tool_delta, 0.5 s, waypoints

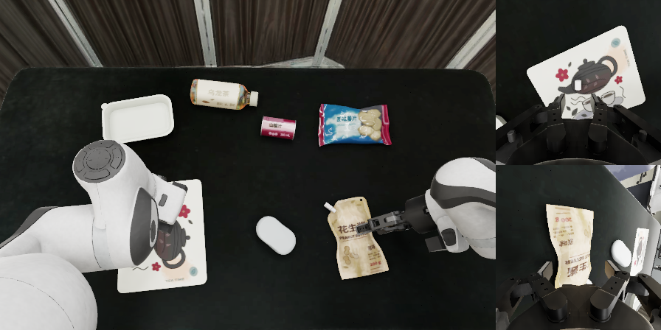R 287 807 155, -64 76 -11, -75 -65 -13, 85. L -201 756 180, -1 100 1, -30 1 -95, 43. Camera 857, 0 93 37, 100 0 0

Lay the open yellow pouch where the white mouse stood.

R500509466500500500501 L499499486499502500499
